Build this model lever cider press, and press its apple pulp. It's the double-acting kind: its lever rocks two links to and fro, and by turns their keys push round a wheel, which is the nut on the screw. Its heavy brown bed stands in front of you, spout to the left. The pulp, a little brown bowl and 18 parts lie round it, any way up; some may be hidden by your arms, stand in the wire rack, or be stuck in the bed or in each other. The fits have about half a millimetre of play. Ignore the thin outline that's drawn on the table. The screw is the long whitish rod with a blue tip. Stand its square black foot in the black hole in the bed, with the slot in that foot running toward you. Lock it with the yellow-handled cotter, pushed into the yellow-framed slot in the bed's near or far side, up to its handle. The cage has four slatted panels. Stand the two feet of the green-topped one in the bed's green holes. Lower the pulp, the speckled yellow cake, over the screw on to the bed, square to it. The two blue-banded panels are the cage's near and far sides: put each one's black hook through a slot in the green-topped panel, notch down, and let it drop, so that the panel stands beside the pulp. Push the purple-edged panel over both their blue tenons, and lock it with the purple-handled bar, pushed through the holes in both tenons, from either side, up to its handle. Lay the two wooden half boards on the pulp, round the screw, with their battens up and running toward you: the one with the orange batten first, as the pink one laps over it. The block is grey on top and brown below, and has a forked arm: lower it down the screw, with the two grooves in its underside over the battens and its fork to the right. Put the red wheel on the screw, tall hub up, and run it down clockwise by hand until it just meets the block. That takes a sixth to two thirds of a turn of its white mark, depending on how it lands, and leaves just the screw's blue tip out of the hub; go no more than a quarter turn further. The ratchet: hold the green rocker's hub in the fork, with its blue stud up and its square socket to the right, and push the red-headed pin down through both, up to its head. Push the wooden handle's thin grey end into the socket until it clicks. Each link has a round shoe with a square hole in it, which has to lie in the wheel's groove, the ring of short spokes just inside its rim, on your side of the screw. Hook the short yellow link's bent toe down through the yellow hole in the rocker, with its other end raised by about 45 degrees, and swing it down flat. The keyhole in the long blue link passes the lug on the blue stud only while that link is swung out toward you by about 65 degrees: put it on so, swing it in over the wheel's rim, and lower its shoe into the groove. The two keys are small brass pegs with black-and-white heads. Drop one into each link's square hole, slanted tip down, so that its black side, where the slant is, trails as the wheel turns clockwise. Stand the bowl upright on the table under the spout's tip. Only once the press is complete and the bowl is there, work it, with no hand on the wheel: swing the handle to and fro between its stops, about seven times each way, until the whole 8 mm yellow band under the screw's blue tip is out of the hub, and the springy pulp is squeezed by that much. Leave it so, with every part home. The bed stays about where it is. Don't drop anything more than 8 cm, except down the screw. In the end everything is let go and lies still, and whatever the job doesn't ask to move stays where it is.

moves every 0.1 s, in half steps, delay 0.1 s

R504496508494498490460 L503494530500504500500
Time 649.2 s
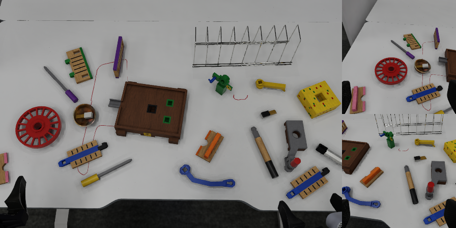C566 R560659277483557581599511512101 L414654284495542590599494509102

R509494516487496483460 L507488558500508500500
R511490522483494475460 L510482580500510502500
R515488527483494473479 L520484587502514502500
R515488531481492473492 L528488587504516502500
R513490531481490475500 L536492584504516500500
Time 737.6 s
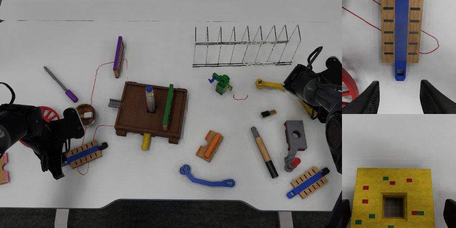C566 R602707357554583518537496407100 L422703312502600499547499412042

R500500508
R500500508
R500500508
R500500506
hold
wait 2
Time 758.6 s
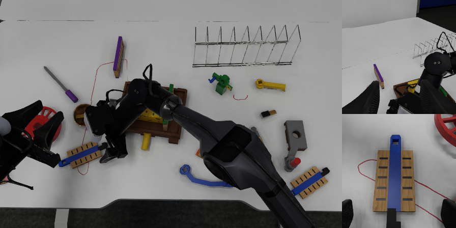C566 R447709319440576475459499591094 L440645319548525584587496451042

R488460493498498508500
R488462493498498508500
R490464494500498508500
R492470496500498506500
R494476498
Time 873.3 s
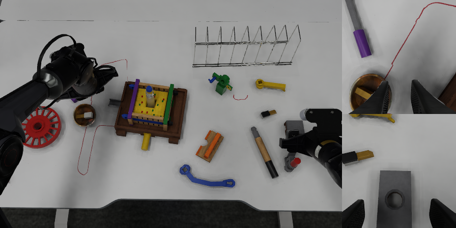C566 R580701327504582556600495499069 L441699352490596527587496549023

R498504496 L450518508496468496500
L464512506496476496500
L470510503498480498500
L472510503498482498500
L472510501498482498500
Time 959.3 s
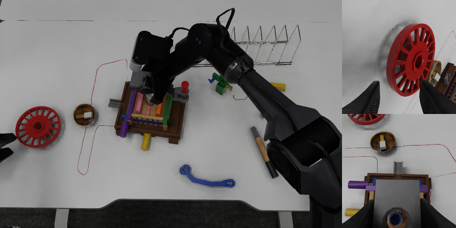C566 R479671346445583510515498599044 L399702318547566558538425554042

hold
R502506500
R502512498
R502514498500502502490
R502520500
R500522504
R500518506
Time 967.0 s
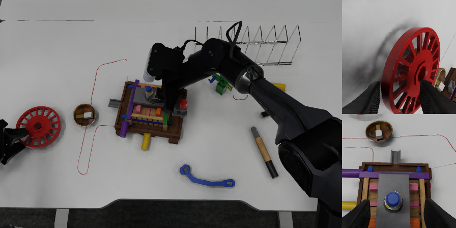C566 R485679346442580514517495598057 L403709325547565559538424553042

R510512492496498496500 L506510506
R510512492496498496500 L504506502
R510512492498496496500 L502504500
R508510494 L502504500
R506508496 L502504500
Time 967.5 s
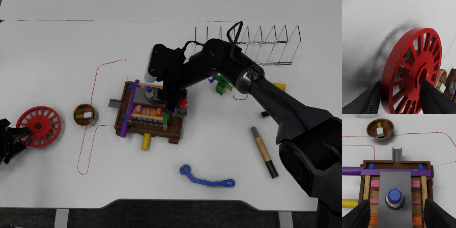C566 R485680345442581512516497599057 L404709325547565559538424553042

R504504498 L502504500
hold
hold
hold
hold
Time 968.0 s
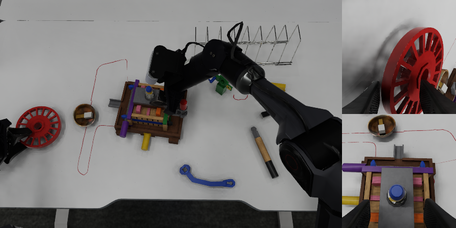C566 R486681345443581512515497599057 L404710325547566559539425553042

L502498502
L504496504
L506484506
L506474508
L506468510
L508466510
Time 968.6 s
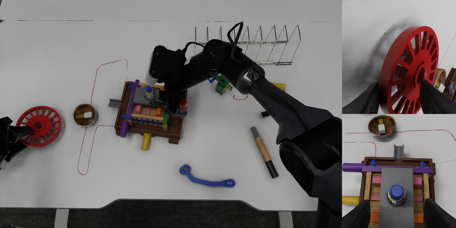C566 R486681345443581512515497599057 L405708326547566559539425554042

L511466512
L511464514
L511464516
L509462518
L509460520
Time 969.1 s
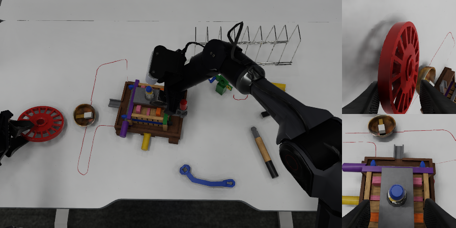C566 R486681345443581512515497599057 L408703328547567558538426555042

L509460520
L505468514
L500478510
L498484506
L498486506
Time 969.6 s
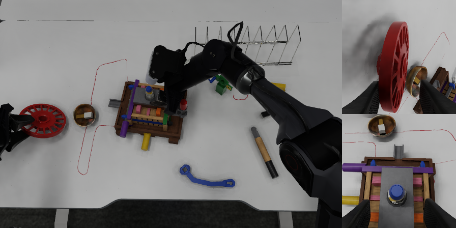C566 R486681345443581512515497599057 L409700329546567558538426555042

L498486508
L498484508
L500488506
L502492502
L502496500
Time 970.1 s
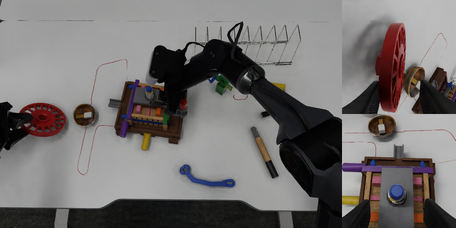C566 R486681345443581512515497599057 L409698330546567558539426554042

hold
hold
hold
hold
R506470502502508502500 L498500500500500498460
R514442503504514506500 L500500500500500498460
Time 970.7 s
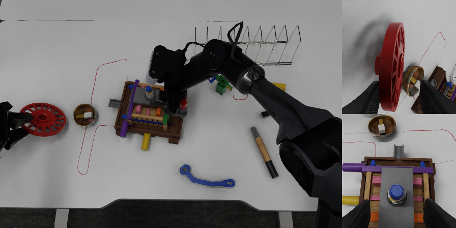C566 R486680345443581512515497599057 L409698330547566558539425554034

R520426505506518508500 L500500500500500498474
R524418503506520510500 L498502500500500500489
R526418501506522510500 L498502500500500500489
R526424501506522510500 L498502500500500500489
R530426499507524512500
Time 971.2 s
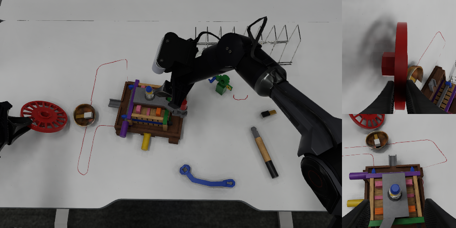C566 R491663344440577522527494596057 L409697330547566558539425553012

R536426496507526512500
R536430496505526512500
R547430482501532514500 L500478500
R561430467499538516500 L500454500
R566448457495540516500 L496442504504504510490
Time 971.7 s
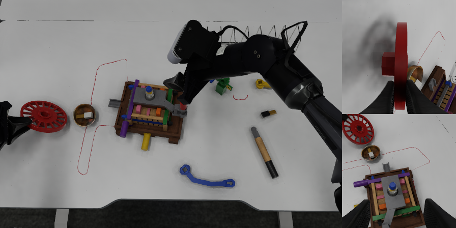C566 R498650340439573533542495590057 L409696330547566558540425553012

R566464453493538514500 L494438510509508520490
R552482462493532512500 L495450512509508522490
R531492483496520506500 L493454518513510529490
R514494501500510504500 L489456523516512535490
R504496510502506502500 L481450529518514543490
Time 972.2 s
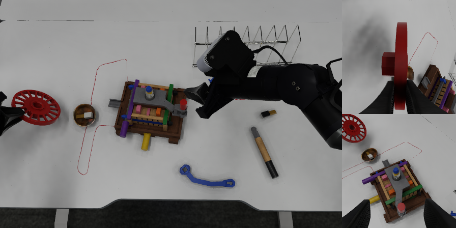C566 R508643331442570541560503580057 L407687333543568559552428546012

R502498510 L477446533520514547490
R500498508 L476442535522514547490
R500496510 L476440537524514547490
R498496508 L478434539524512547490
R498498504 L478430539524512547490
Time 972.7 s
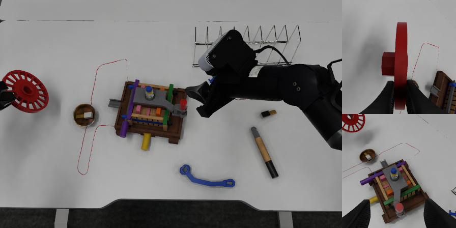C566 R508643332442570542561502579057 L403678339530571564575441529012

L478426541526510547490
L480422541526510547490
L480418543528508549490
L482414543528508549490
L486410543530508547490
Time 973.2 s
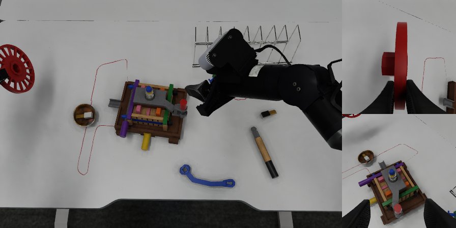C566 R509643333442569543561502579057 L399665347518567572592463512012

L488406543530508547490
L490402543530508547490
L492398540532508547490
L496394538532508547490
L498392538534506546490
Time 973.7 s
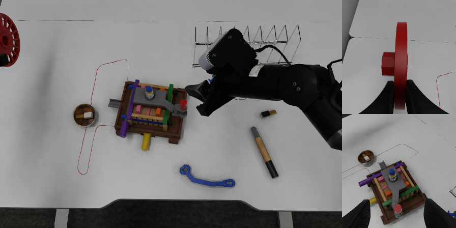C566 R509643333442569543562502579057 L397648357507557582600493497012

L497420526526502533490
L499418524528502533490
L503410526530504535490
L511394528534506542490
L515386527536506544490
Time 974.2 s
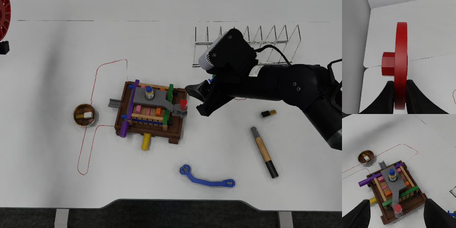C566 R509643333442569543562502579057 L398637363502547588598514490012

L519388523538504544490
L523390521538504544490
L529394517538506544490
L533396513538506544490
L538400508538506542490
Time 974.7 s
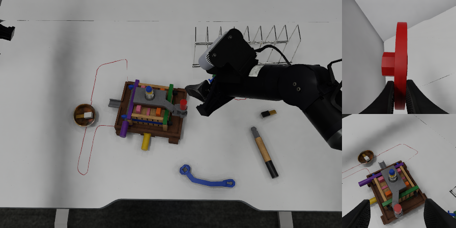C566 R509643333442569543562502579057 L403620370499531595589544486012

L542404504538506542490
L550414500538508542490
L556420495536510542490
L562434491536512542490
L565448487534512542490
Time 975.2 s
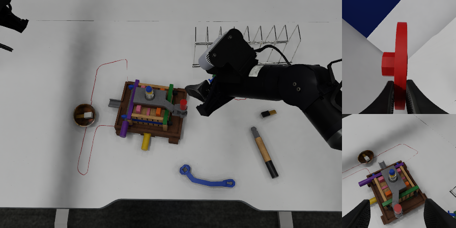C566 R509643333442569543561502579057 L416606373503513599568573488012

L571464483532514543490
L575472481530516543490
L577482476530516539490
L579490472528518537490
L557486477525514525490
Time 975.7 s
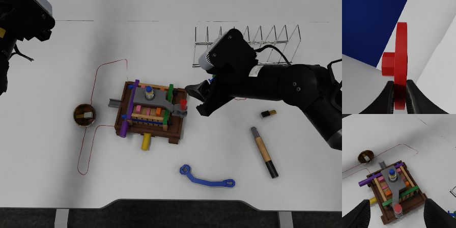C566 R509643333442569543561502579057 L430606371514505599544589489012

L555490475523514523490
L561494471523516525490
L559494471523516521490
L561500469523516521490
L565506467523518521490
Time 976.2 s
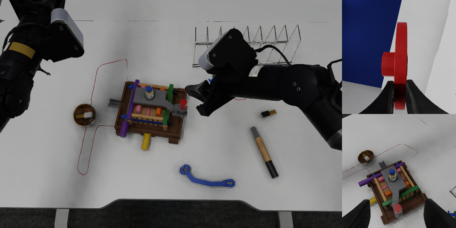C566 R509643333442569543561502579057 L443612368525503597524597491012

L565508467521520519490
L564512465519520519490
L566516465519522519490
L566522465519522519490
L566526463517524517490
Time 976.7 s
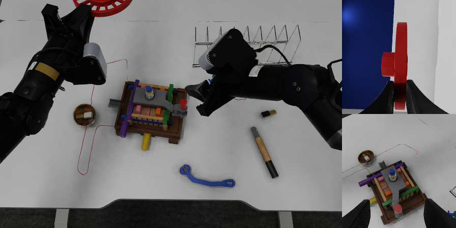C566 R509643333442569543561502579057 L457619362538503592506600494012

L566530461517524517490
L566532459515524515490
L549514470514518509490
L547514468514518507490
L552520462514520507490
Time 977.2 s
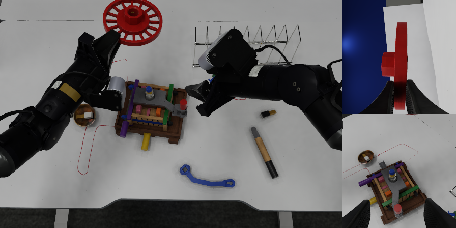C566 R509643333442569543561502579057 L470629356551507586491600498012

L560530455512524509490
L546518466512520507490
L544518464510520506490
L548522458512522505490
L554528451510526508490
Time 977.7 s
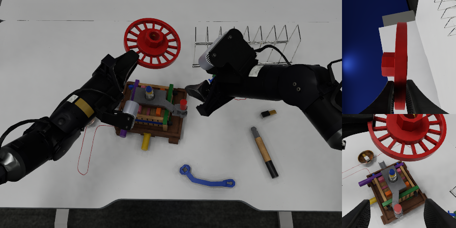C566 R509643333442569543561502579057 L480639349562511578480598502012

L544520460510522504490
L536512464510518502490
L533508466510516500490
L531504467510516500490
L527502471508514498490
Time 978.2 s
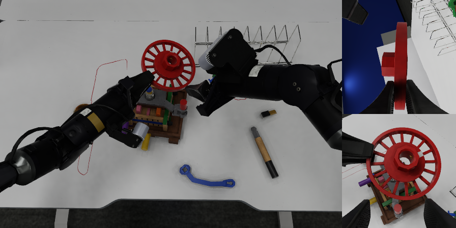C566 R509643333442569543561502579057 L487646343569515571473596506012

L523498475508512496490
L521494477508512496490
L519492479508510496490
L519492479506510494490
L517492479506510494490
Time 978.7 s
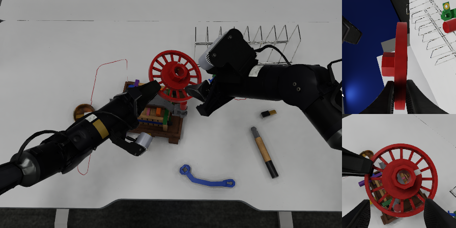C566 R509643333442569543561502579057 L491650340572517567470595508012

L517492481506510494490
L515488483506508494490
L511484485506506492490
L509480488506504492490
L508480490506504492490
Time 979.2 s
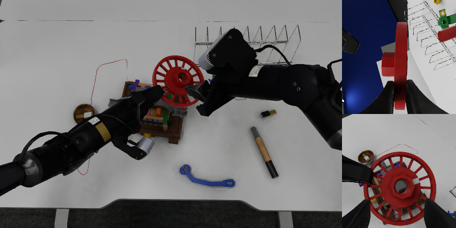C566 R509643333442569543561502579057 L492651338574519565469595509012

L508480492506504490490
L506480494506502490490
L504482494506502492490
L502488496504502494490
L500494498
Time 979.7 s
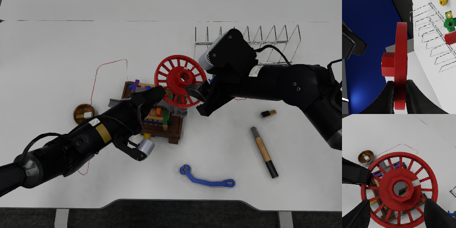C566 R509643333442569543561502579057 L493649337575515564472595511012

hold
hold
hold
hold
R500504504506486504496
R498508508512472505500
